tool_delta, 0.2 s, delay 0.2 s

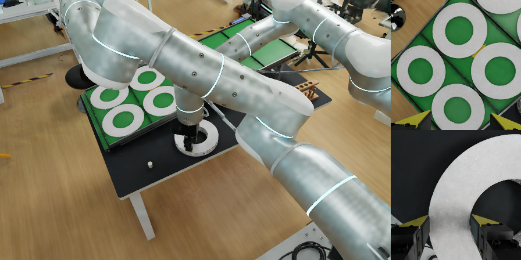R -23 914 695, 2 100 1, 27 -2 96, 50. L -311 612 936, 1 100 0, 96 -1 -28, 59. Camera 958, -1 76 65, 100 1 0

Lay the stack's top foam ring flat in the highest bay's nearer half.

R505497419502501500492 L500500500500500500499
